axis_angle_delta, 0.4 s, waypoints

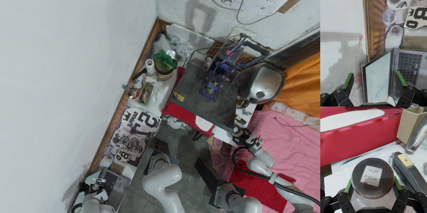R 500 -128 38, 40 79 -46, 89 -46 -2, 83. L -225 714 278, 4 45 -89, 1 -89 -45, 91. Camera 377 489 1319, 3 2 -100, 41 -91 0

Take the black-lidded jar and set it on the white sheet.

right position: 0.9 -0.5 -2.9; rotation: -0.58 -0.27 -0.77 1.7; gripper: 4.3
left position: -5.3 1.4 -1.3; rotation: 0.51 0.80 -0.32 2.9
